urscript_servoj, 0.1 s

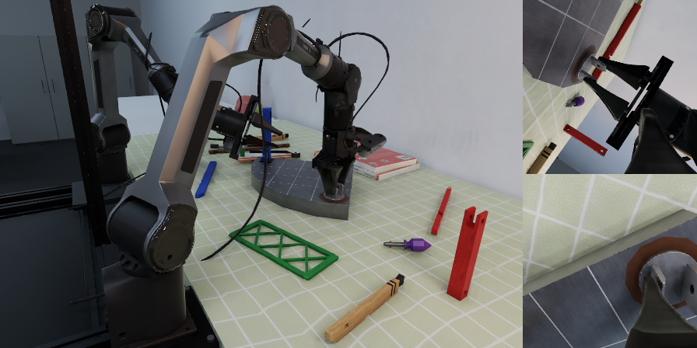R joints 22 119 -96 2 66 87, 403 -134 61, 4 2 -100, -93 -36 -4, 29. L joints -55 96 -44 -34 -34 -92, 316 -25 148, 79 -53 -32, 46 16 87, 23. Camera -46 -676 337, 42 84 -34, 89 -45 0
servoj([0.3759, 2.0735, -1.6681, 0.0288, 1.1473, 1.5140]) # right
rq_move(182) # right
servoj([-0.9633, 1.6775, -0.7609, -0.5921, -0.5995, -1.6115]) # left
rq_move(197) # left

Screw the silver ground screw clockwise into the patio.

servoj([0.3817, 2.0759, -1.6643, 0.0228, 1.1353, 1.5177]) # right
rq_move(189) # right
